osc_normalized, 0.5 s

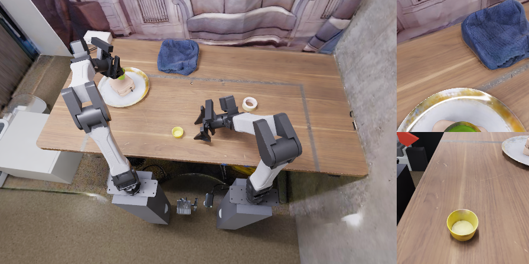R 260 4 44, -4 91 -41, 100 4 -1, 74. L 503 396 129, 75 -38 -55, -47 -88 -3, 46. Camera -196 -18 897, 47 1 -88, 7 -100 2

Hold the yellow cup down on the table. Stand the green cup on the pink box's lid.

[0.000, 0.000, 0.000, 0.000, 0.000, 0.000, -1.00, -0.014, -0.006, -0.032, -0.011, 0.022, -0.004, -0.01]
